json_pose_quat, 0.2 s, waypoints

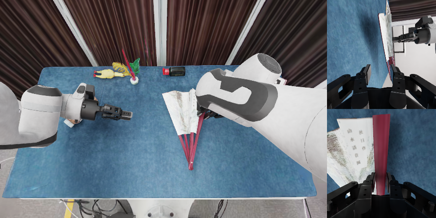R 518 -136 99, -5 30 -95, -25 -93 -28, 21. L 486 159 121, 0 -95 -31, -9 -31 95, 36. Camera 242 1 779, 39 3 -92, 6 -100 -1
{"right": {"position": [0.518, -0.136, 0.099], "rotation": [0.147, -0.981, 0.120, 0.043], "gripper": 0.021}, "left": {"position": [0.486, 0.159, 0.121], "rotation": [0.586, 0.809, -0.036, 0.027], "gripper": 0.036}}

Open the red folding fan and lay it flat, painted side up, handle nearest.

{"right": {"position": [0.511, -0.109, 0.105], "rotation": [0.149, -0.984, 0.078, 0.055], "gripper": 0.000}, "left": {"position": [0.490, 0.149, 0.117], "rotation": [0.607, 0.794, 0.012, 0.027]}}
